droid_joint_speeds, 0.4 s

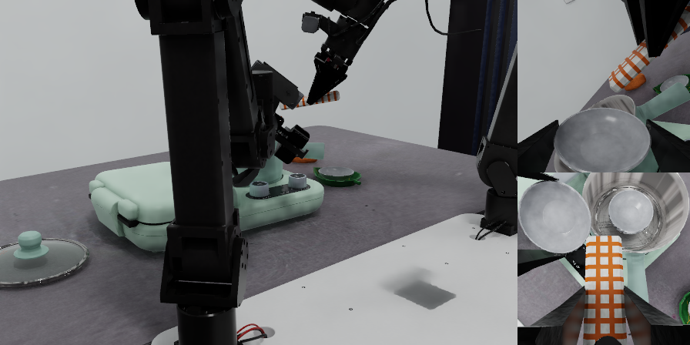R joints 35 79 79 -61 -4 -9, 266 -106 218, 34 34 -88, 70 -71 0, 33. L joints -50 87 27 60 -5 37, 284 -10 191, 70 -72 -2, -60 -56 -58, 78. Camera -440 593 361, 75 -61 -27, -63 -78 0

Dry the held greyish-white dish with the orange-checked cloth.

[0.15, -0.06, -0.19, 0.14, 0.07, 0.12, 0.76, 0.00, 0.00, 0.00, 0.00, 0.01, 0.00, 0.26]
